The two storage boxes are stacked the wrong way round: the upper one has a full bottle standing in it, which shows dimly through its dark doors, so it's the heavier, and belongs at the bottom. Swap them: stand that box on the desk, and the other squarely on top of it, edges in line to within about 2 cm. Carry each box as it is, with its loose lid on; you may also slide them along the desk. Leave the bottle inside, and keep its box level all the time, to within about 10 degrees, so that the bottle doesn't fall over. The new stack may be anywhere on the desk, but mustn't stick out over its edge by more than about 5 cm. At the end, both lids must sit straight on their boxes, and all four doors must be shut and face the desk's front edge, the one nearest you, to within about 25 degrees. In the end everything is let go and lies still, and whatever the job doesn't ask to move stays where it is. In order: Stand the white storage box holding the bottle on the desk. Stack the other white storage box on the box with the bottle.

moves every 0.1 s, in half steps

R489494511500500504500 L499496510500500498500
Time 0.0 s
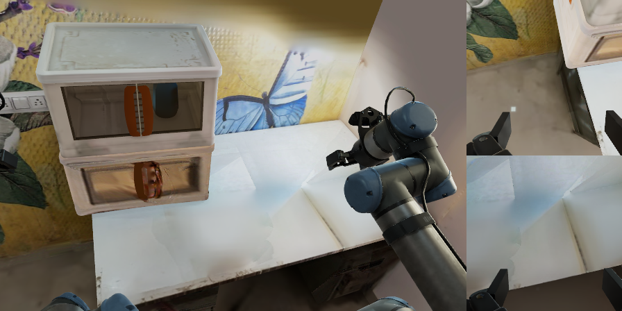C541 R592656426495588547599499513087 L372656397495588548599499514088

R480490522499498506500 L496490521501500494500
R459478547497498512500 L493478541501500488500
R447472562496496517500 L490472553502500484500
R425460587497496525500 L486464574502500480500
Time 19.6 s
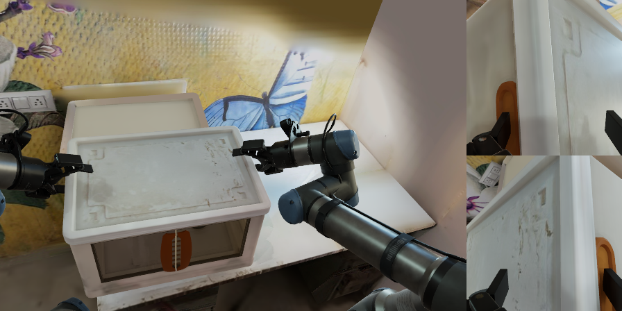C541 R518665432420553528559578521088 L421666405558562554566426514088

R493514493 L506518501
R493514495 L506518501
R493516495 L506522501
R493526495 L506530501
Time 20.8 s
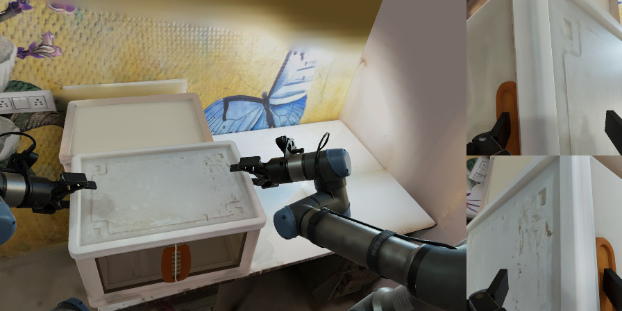C541 R518680432420553528559578521088 L421681405557562554566426514088

R493518495 L506520501
R493514495 L506518501
R493510495 L506516501
R493508495 L506516501
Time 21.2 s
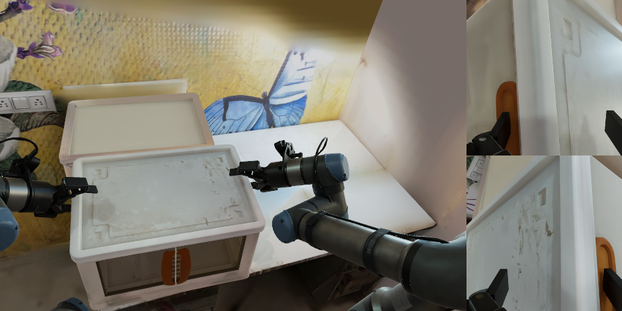C541 R518684432420553528559578521088 L421685405557562554566426514088

R493508495 L506512501
R493508495 L506512501
R493506495 L506510501
R493504495 L506510501
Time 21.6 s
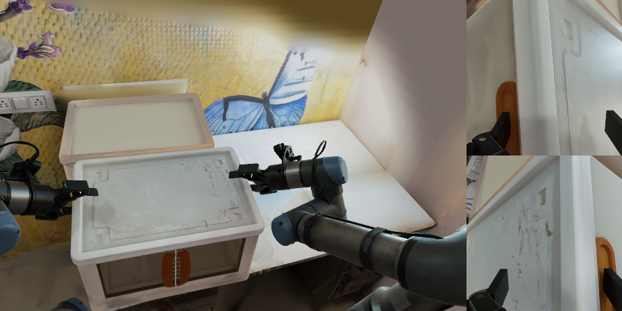C541 R518687432420553528559578521088 L421687405557562554566426514088

R493502495 L506508501
R493502495 L506506501
R493500495 L506504501
R493500495 L506504501
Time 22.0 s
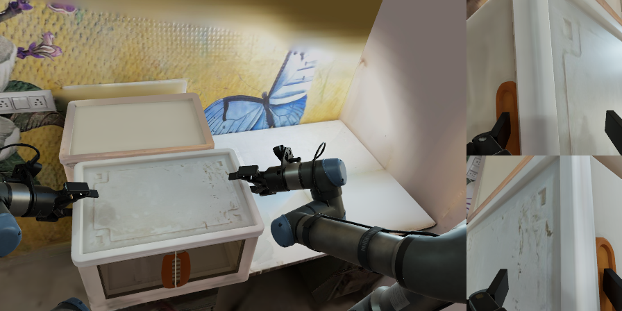C541 R518689432420553528559578521088 L421689405557562554566426514088

R493500495 L506504501
R493500495 L506504501
R493498495 L506504501
R493498493 L506504501
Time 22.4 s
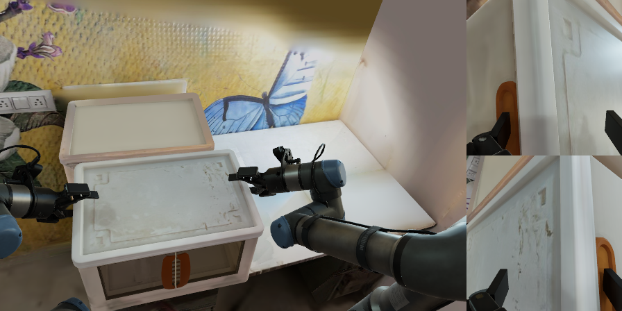C541 R518690432420553528559578521088 L421690405557562554566426514088

R493498495 L506504501
R493498495 L506502501
R493498495 L508502499
R493498495 L508502499
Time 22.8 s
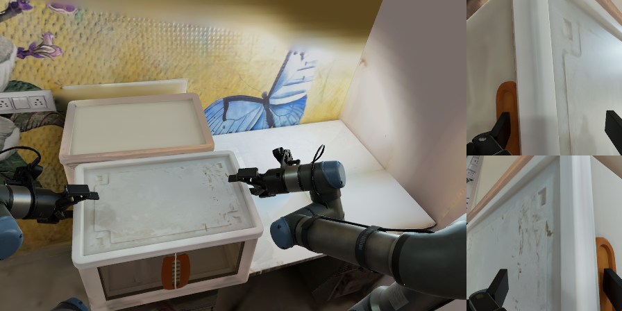C541 R518691432420553528559578521088 L421691405557562554566426514088

R493498495 L508502499
R493496495 L506502501
R493496495 L506504501
R493496495 L504502502
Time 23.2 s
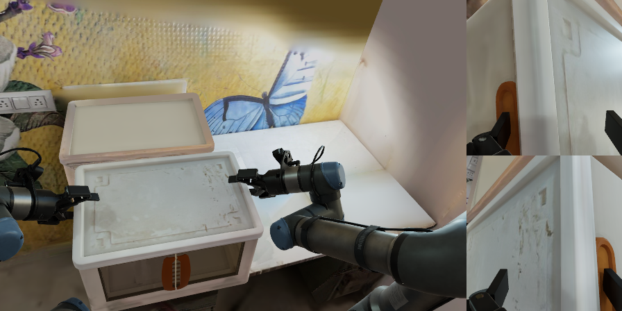C541 R518692432420553528559578521088 L421692405557562554566426514088

R493494495 L506498501
R495492494 L506496501
R493492495 L506496501
R493492495 L506496501
R500500500500500500500 L500500500500500500500
hold
R502500500 L498500500
L498500498
hold
